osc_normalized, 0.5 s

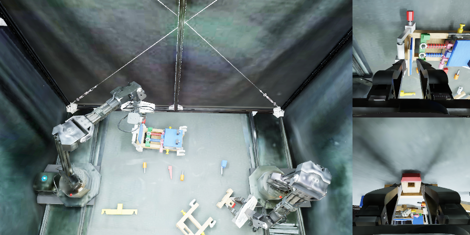R -74 -267 16, 42 50 -75, -76 65 1, 30. L 291 178 165, -24 1 -97, -7 -100 1, 18. Camera -215 28 1236, 44 -2 -90, 1 -100 3

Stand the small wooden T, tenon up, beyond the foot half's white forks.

[0.008, -0.003, 0.219, 0.000, 0.000, 0.000, 0.48, 0.000, 0.000, 0.000, 0.000, 0.000, 0.000, 0.42]
